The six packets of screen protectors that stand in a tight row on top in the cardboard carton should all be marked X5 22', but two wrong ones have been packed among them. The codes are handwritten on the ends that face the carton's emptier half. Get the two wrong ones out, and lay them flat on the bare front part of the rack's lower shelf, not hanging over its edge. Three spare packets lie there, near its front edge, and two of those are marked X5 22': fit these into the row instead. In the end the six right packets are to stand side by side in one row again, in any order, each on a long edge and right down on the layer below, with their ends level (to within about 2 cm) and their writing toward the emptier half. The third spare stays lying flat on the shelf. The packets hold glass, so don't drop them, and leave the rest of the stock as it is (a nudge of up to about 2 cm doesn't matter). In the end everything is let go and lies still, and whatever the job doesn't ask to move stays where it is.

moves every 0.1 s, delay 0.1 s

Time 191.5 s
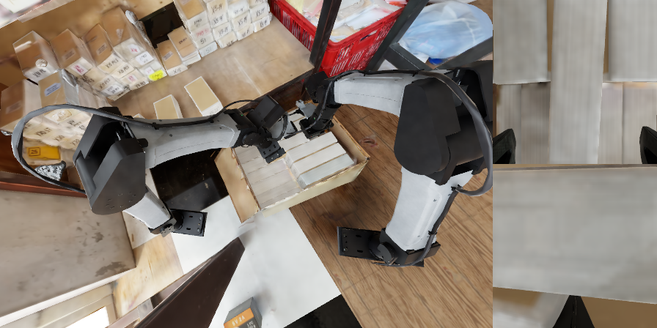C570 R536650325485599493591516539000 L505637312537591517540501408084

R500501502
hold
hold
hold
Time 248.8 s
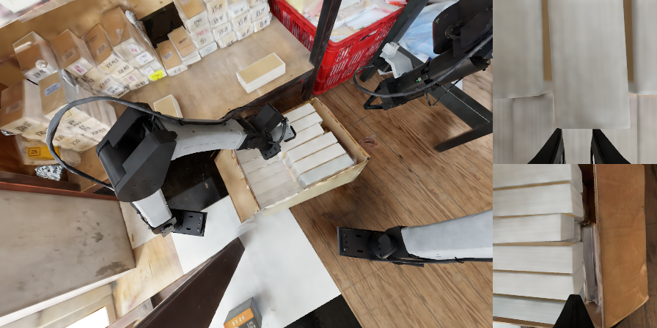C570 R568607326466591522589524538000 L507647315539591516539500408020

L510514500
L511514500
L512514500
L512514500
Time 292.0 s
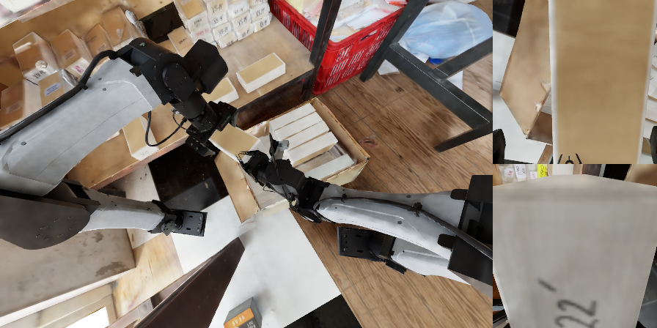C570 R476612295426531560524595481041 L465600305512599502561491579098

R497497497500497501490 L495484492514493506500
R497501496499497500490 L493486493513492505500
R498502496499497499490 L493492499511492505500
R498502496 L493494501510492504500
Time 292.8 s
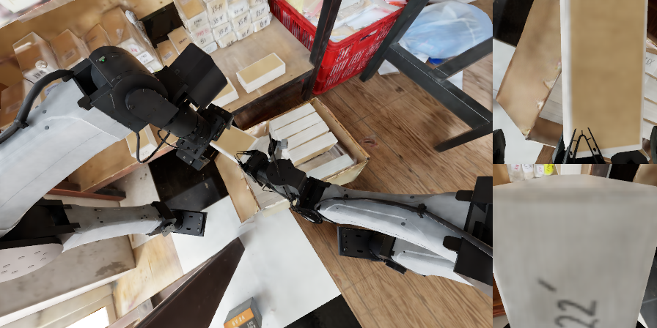C570 R475610294424529558522596482041 L465593298508598517558481580098

R501503500 L496494502509495503500
R501503501 L496496504508495503500
R501503500 L496498506507495502500
R501502500504498496490 L496500508505495502500
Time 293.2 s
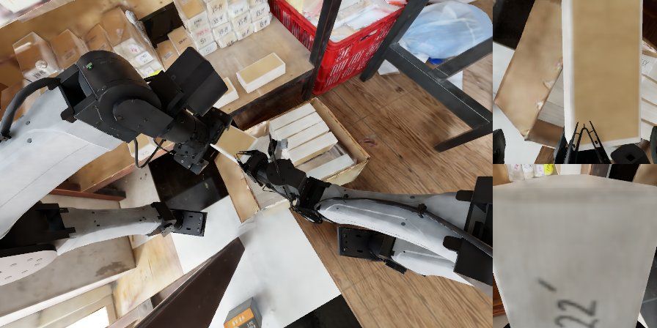C570 R475611294424529558523596481041 L464591296507597522557479580098

R501502500509497493490 L497500508505496502500
R500501500519494486490 L498500508505497501500
R500501500527491480490 L499500508505497501500
R501501501534489475490 L500500507504498501500
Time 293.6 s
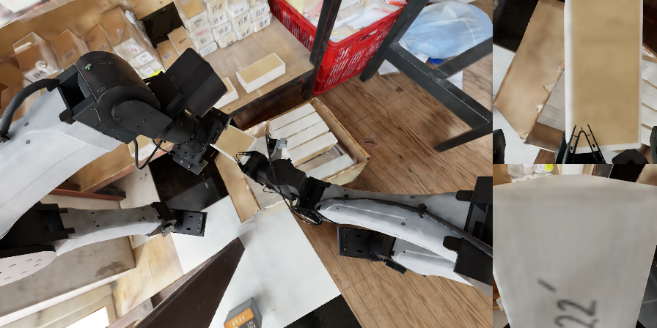C570 R475611293424530558533594495041 L463591296504597523555479581098

R501501501538487473490 L502499506503499500500
R501500501541486471490 L503499505
R501500501542486470490 L503500504
R500500500542485470490 L503500503
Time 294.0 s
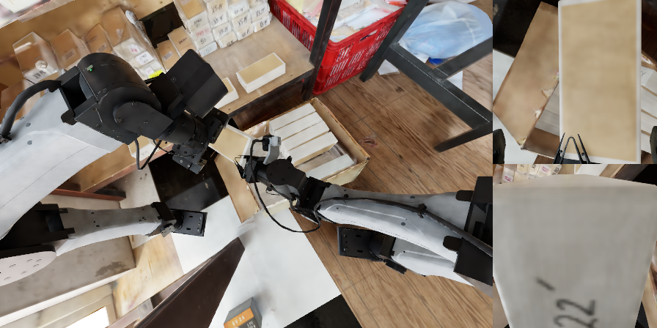C570 R475612293424530558555577533041 L463591297504597525555477581098

R500500500542485470490 L502500502
R500500500542485470490
R500500500542485470490
R500500500542485470490
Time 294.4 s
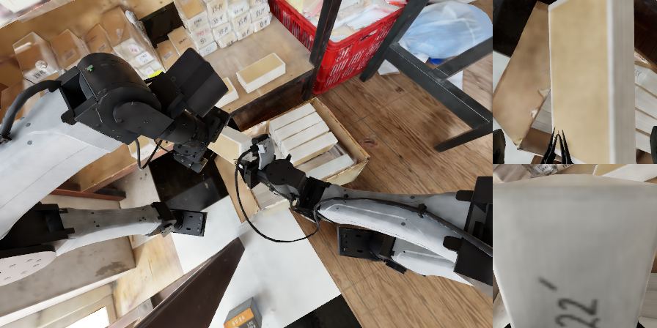C570 R475612293424530558565538566041 L464591298504596526554476580098

R500499500542485470490
R500499500537487474490
R500499500533489477490
R499498500523492485490
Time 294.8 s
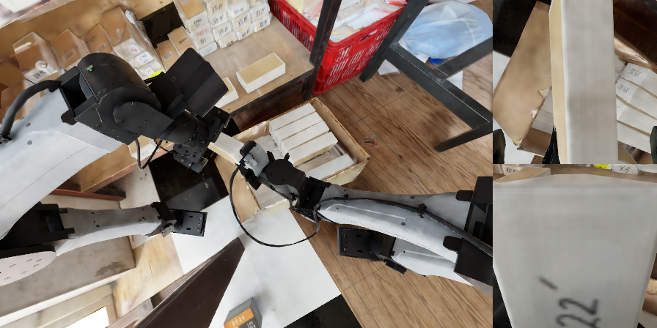C570 R475613293424530558558492581041 L464591298504596526554476580098

R500498501515495491490
R500498501508498496490
R500498501504499499490
R500498500
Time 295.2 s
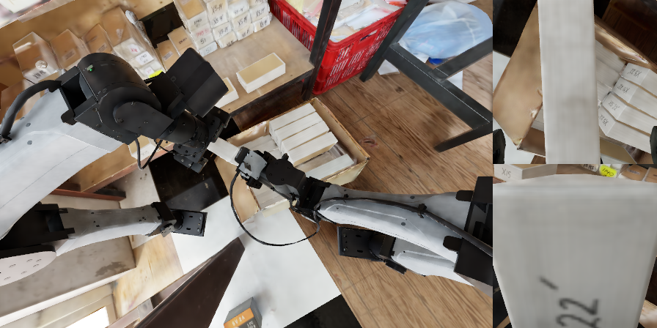C570 R476613293424530558553476582041 L464591298504596526554476580098

R500498501
hold
R499498500
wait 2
R500498501
hold
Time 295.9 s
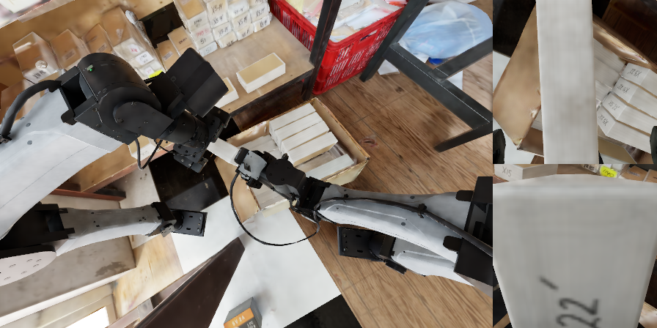C570 R475613293424530558553476582041 L464591298504596526554476580098

hold
hold
hold
R501503500
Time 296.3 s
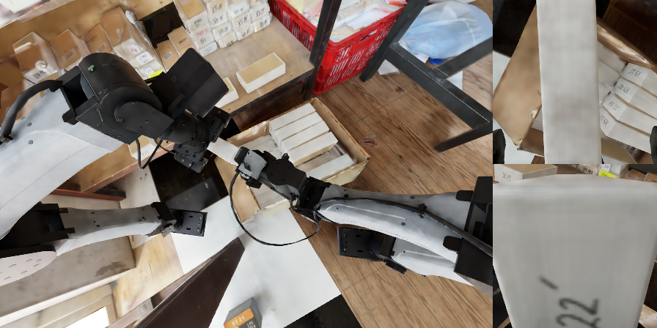C570 R475612293424528558553477581041 L464591298504597526555476580098

R501503500
R501503500
R501503500 L503503501501499499500
R501503499 L506507503502498499500
R501503500 L509515503503497499500
R501503500 L509522502502497500500
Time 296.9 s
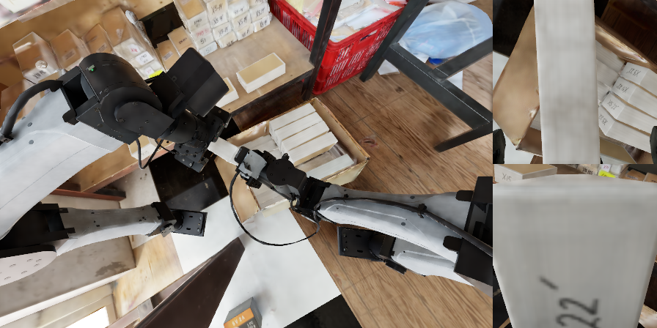C570 R475612293424528558553477581041 L465592298505596526554475580098

R501503499 L508524502502497501500
R501503499 L506518504503496501500
R501503500 L505514504503496501500
R501503500 L503512503503496502500
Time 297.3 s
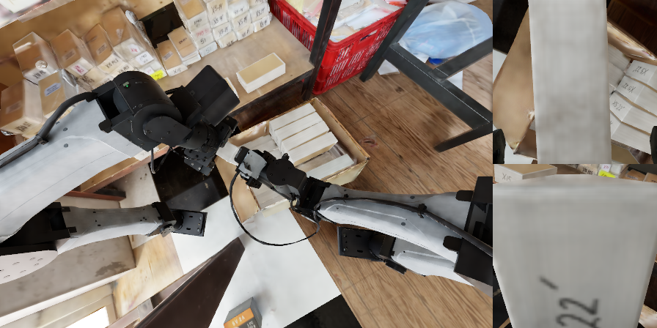C570 R475612293424528558553477581041 L467598297505597525555476580098

R501503499 L501512503503497503500
R501503499 L499513502503497503500
R501503500 L498512502503497503500
R501503500 L498511502503497503500
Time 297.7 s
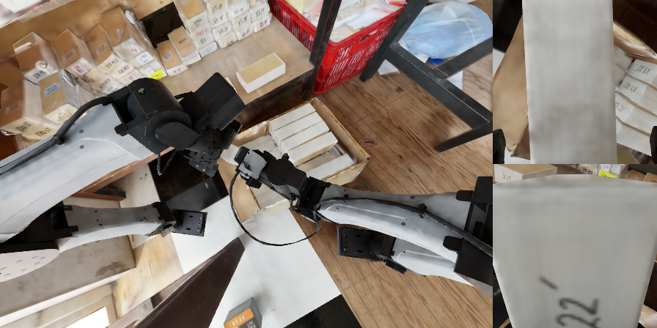C570 R475612293424528558553477581041 L468601297503597525555477581098

R501503499 L498508502503497503500
R501503499 L497508502503497503500
R500502500 L496506502502497503500
R500502500 L496505502502497502500
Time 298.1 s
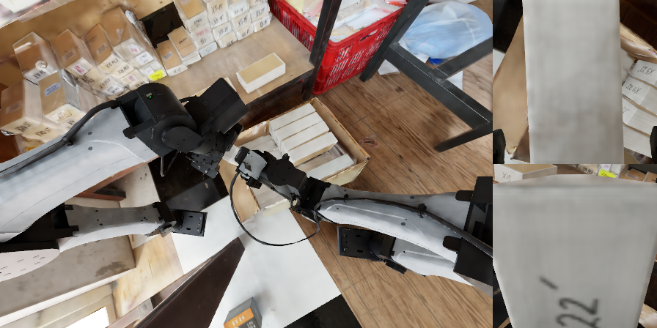C570 R475612293424529558553477581041 L468602297503597525555478581098

L496504503503497502460
L496504502503498502460
L496504502503498502460
L497502502502498502460
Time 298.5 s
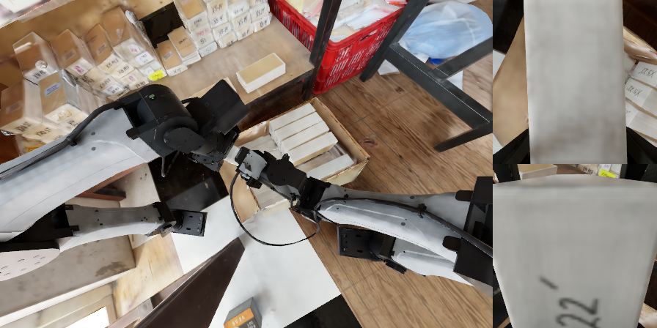C570 R475612293424529558553477581041 L468603297501597526554478581049

L499500502502498501466
L498500501501499501475
L498500501501499501476
L498500501501499501476
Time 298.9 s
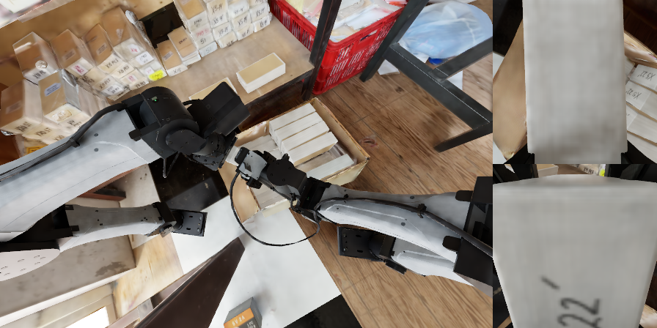C570 R475612293423529558553477582040 L468603297501596527554477581039

L498500501501499501476
hold
hold
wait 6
R500500500499501499540
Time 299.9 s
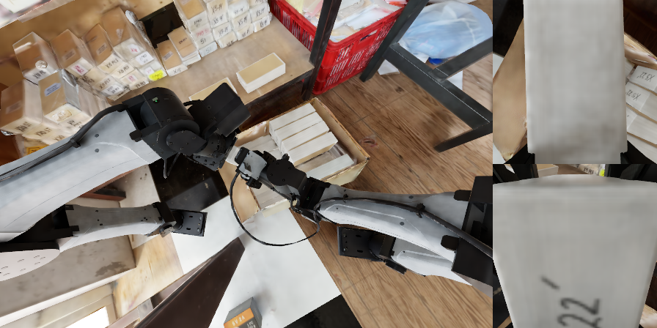C570 R475612293423528558553477582040 L468603297501596527553477581039

R500500500499501500540
R501503500499500498539
R505517498497500493511 L502495501
R506524497495500490505 L503494501
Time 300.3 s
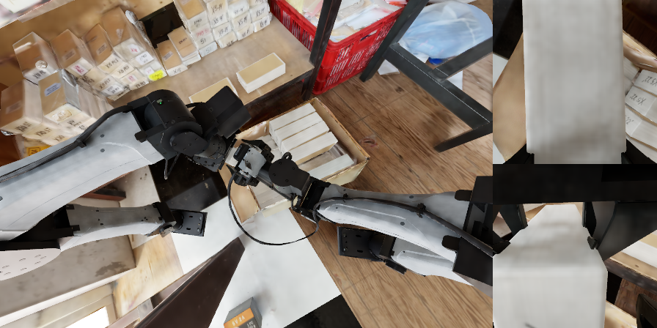C570 R474606294422519559556479580088 L467605297498596526553478582040

R506524496495500490500 L503494501
R506524497495500490500 L503494502
R506523497496500490500 L503494502
R507520496496500491500 L503494502
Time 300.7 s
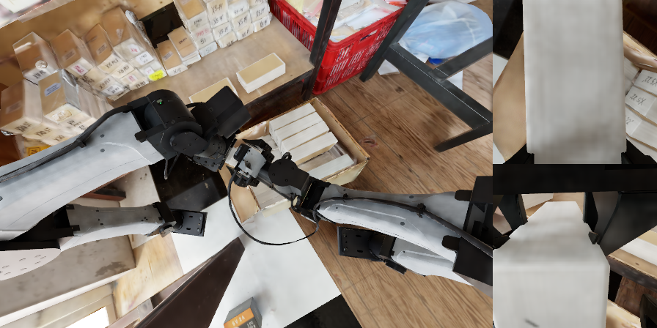C570 R474608294422522559555478581088 L467605297498596526553478582040

R509515494497500493500 L503494501
R515509490498499494500 L503495501
R521506487498500495500 L501497501
R528506481498500495500 L501498500
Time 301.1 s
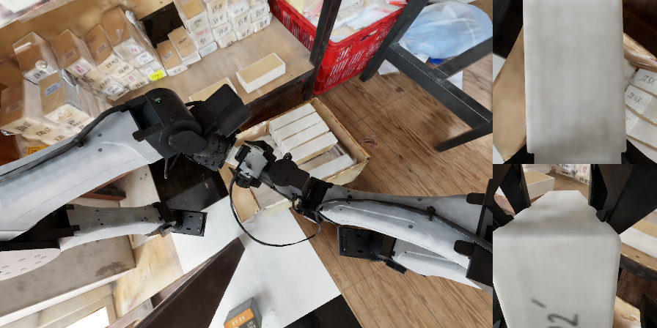C570 R477607292423524559555478581088 L467604297499596527553477582040

R532506478498500495500
R534508480497500493500 L501498500500503499490
R534510484496500492500 L502498500500505500490
R534516497494502489500 L505498499501512501490
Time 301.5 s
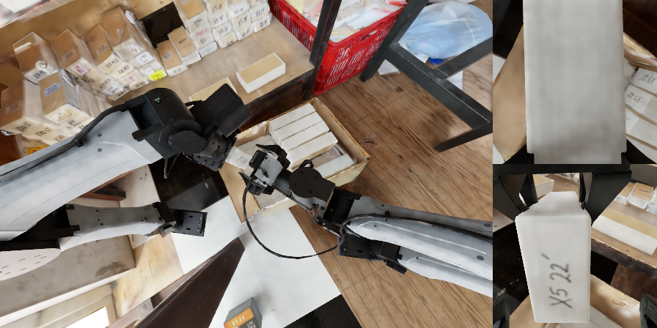C570 R486603287423523560555478580088 L467604297499596527554478581040

R535525506492504486500 L509497499502518501490
R536533518490505483500 L511497499502523502490
R535538521488504481500 L514497499503526501490
R524534513489501484500 L513497500503520500490
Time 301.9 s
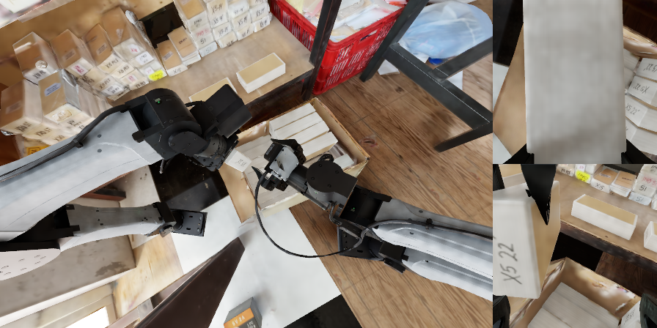C570 R497605294432532566562477575088 L468603297500596527569480570040

R520528513489500485500 L514496500503521499490
R518520516490500486500 L516496500504523499490
R515515514492499489500 L515496501503519498490
R518518516491500488500 L517496501504521498490
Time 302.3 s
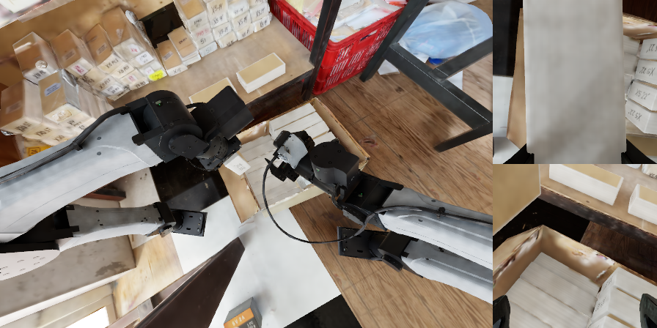C570 R505609301441544568565476572088 L470603296502596528582482554040

R520524516489499486500 L518496501503523498490
R516522513490499488500 L517496500503519497490
R520524513488499488500 L519496500503521497490
R524526511485499487500 L521496500503524496490
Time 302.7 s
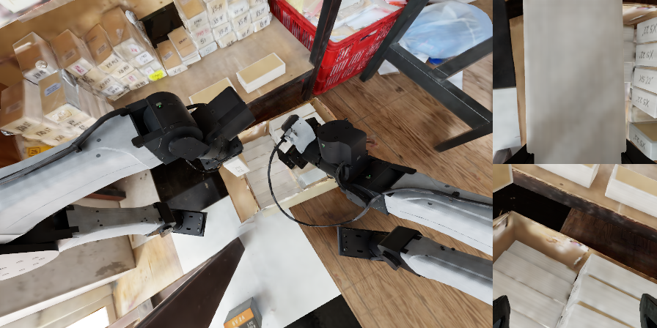C570 R512610308448552568567474570088 L471603296503596529591485538040

R519524507487499489500 L520496500503519495490
R524522505485500491510 L523497500503521495490
R528523500483500491510 L526498499503524496490
R523521499484499493506 L524499499502520495490
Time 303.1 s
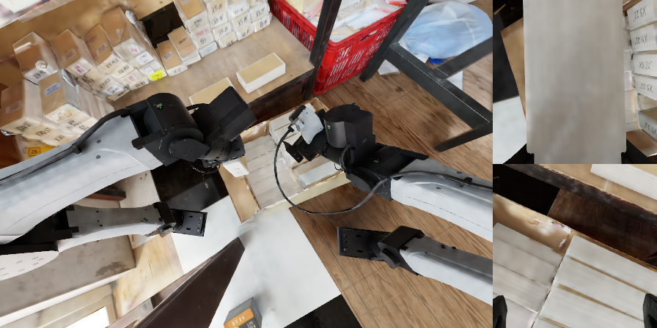C570 R521612313456561566569476568097 L474603296507595529597487519040

R527518498484500494500 L530502499502521495490
R530519495481499494500 L535505499502523495490
R524519493483499495500 L534505499502519495490
R528517495482500496500 L538509500501521496490
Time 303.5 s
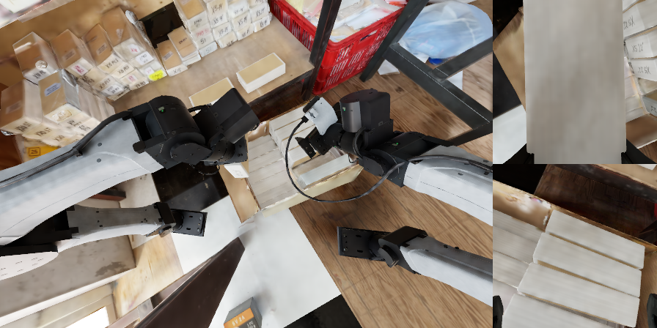C570 R532613317464569563573479565097 L477603294511595529599489499040

R530519493480500496500 L541511501501523496490
R524518492482499497500 L538509502501519495490
R528516492481500497500 L542508501502522494490
R529517489479500498500 L545507500502524494490
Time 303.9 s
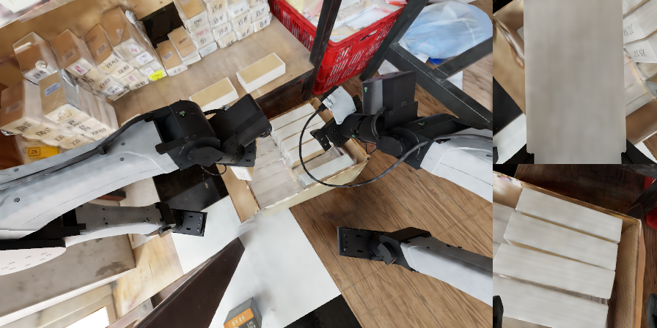C570 R542613318469575558576483562097 L482606293512596527598493481040

R521516489482499499500 L541505501502520494490
R524514486481500500500 L544507500501521494490
R525513480479500502500 L545507500501524494490
R530508477478502505500 L549509499502527494490
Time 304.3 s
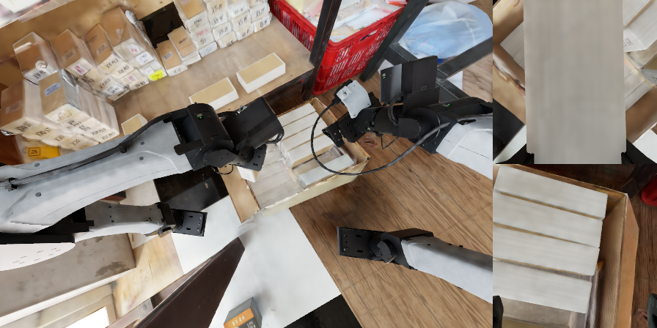C570 R552613319474582551580488559097 L489608293514596525592496462040

R533505474477504507500 L552511498502530494490
R529504467476503509500 L553511497501531494490
R526503465476503510500 L554510497501531494490
R522503465477503511500 L552508497501530494490
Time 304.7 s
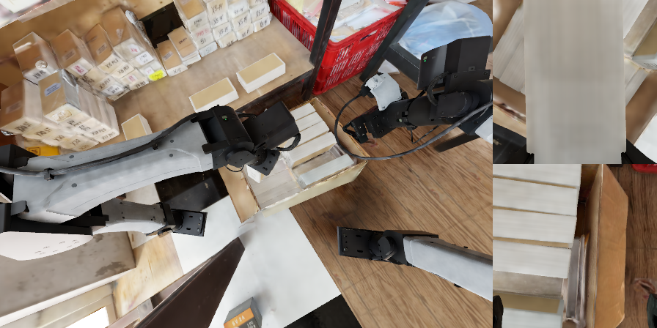C570 R567609316476586544587498550097 L497612292517596522578500438040

R517504466478502511500 L549507496501527493490
R511505469479500511500 L544506496500524493490
R506505472481499511500 L541506496500521492490
R502505474483499511500 L539506496499519492490
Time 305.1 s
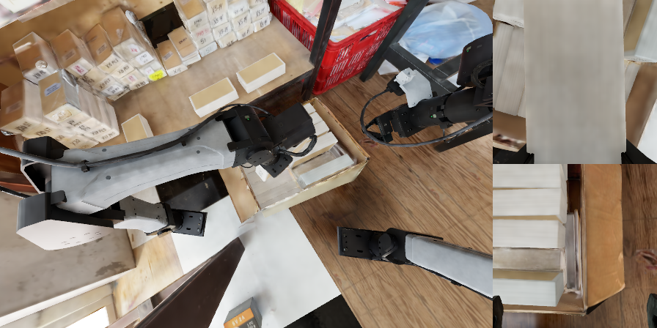C570 R576607311475590536590507543097 L504615292519596519562504422040

R499505476485499510500 L538505495499517492490
R497505478487499510500 L537504495498515492490
R495505480488498510500 L535503495498513491490
R495505482488498510500 L533504494497512491490
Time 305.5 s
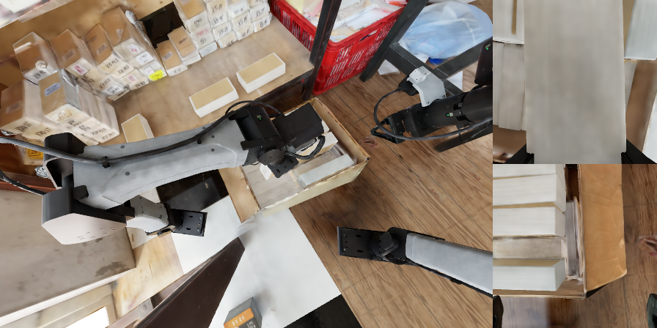C570 R579607309474591532591512541097 L508616292520597517551505414040

R495504483488498509500 L532504494497511492490
R495504484489499509500 L533505494497511492490
R493505484490498509500 L530503494497509491490
R491505485490498509500 L526503493497506491490
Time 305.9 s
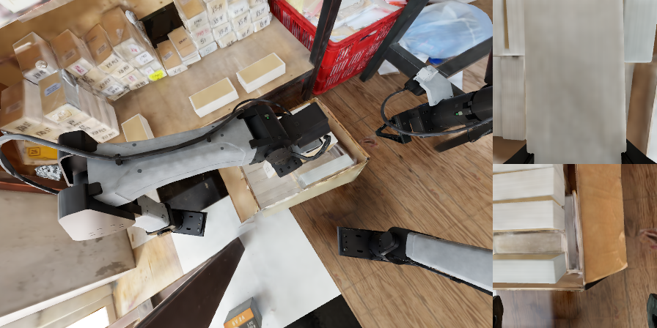C570 R581606308474592530591513539097 L511617292520597517543507410040

R489505486491498509500 L524502494496504491490
R489505488491498509500 L524502494496503491490
R489506488491498509500 L524502494496503491490
R489506488492498509500 L524502494496503491490
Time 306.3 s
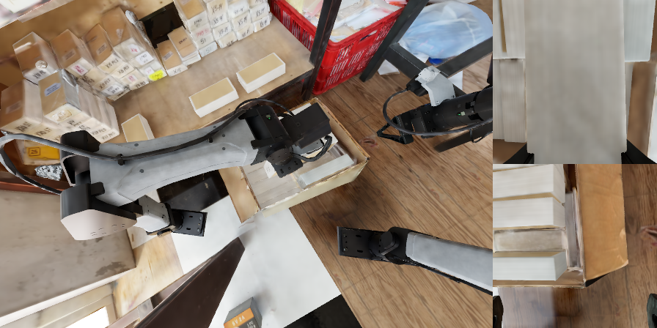C570 R581606307472592529591515539097 L511617292520597516542506409040

R490505488493498507500 L522501495497503491490
R492502490495498505500 L519499497498502492490
R494502492496499503500 L514497499499501494490
R497502495497499502500 L508497501500500496490
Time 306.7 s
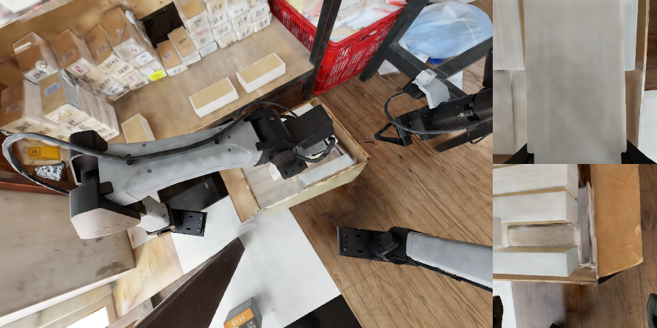C570 R579607305466591523589523539097 L516618290526596513540501408040

R499501498 L504499501
hold
hold
R501499502
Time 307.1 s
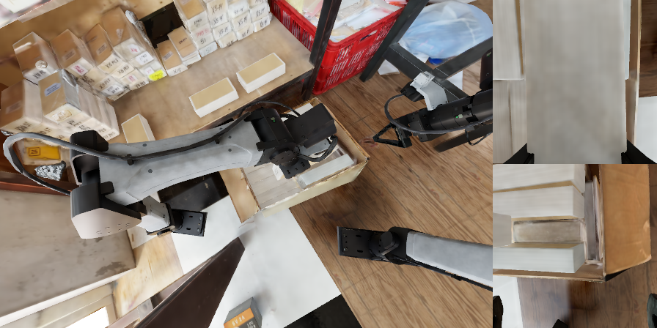C570 R578607304465591522589525539097 L517617290528595513540501408040

R501499502
hold
hold
hold
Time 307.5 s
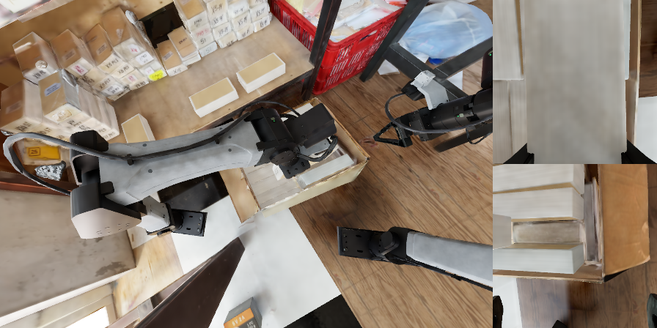C570 R578607304465591522589524540097 L517617290528595513540500408040

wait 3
L499502500
L499504500
L500510499500500499490
L501515498501501499490
L500522497
L499524497500501499490
L500526499
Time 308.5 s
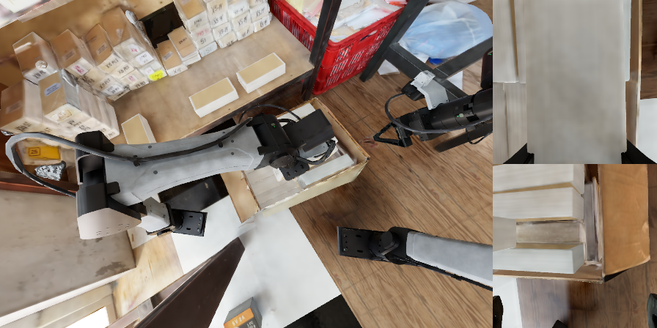C570 R578607304465591522589524540097 L517622289529595513539500408040

L501528501
L502531502501500498490
L502535502
L501540502502500496490
